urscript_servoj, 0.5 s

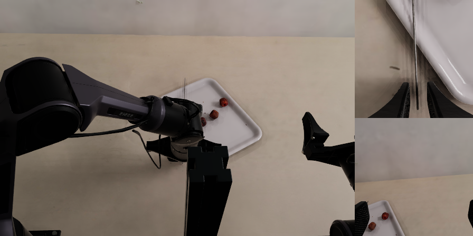R joints -3 -1 0 5 11 2, 188 -281 231, 99 11 -9, 10 -99 -12, 100. L joints -64 115 -66 25 40 -78, 237 -7 26, 30 1 -95, -2 -100 -1, 18. Camera -176 -1 687, 62 1 -78, 2 -100 0
servoj([-0.0449, -0.0145, -0.0057, 0.0871, 0.1883, 0.0281]) # right
rq_move(0) # right
servoj([-1.1112, 2.0096, -1.1606, 0.4372, 0.6897, -1.3594]) # left
rq_move(209) # left

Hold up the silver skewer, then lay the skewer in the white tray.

servoj([-1.1116, 2.0276, -1.1384, 0.4517, 0.6653, -1.3776]) # left
rq_move(212) # left
